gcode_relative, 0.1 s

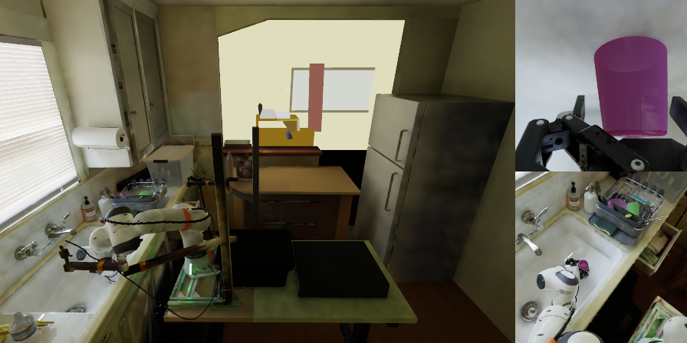R 542 -162 52, -7 -75 -65, 100 -10 0, 84. Camera -379 1182 1177, 2 -93 -37, -100 -2 0

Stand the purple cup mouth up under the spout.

G91 G1 X0.0 Y0.0 Z0.0 A0.0 B0.0 C0.0 S84.4
